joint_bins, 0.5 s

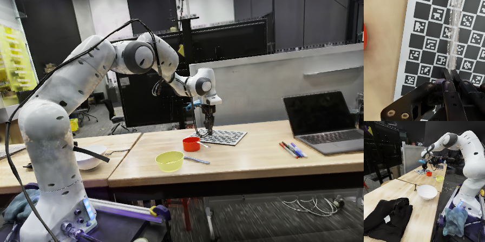R joints -31 48 9 -77 -5 125 71, 675 -305 27, 1 3 -100, 100 -5 1, 6. Camera -394 -567 395, 90 35 -25, 33 -93 -12

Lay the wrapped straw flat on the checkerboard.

127 129 129 127 129 130 128 88
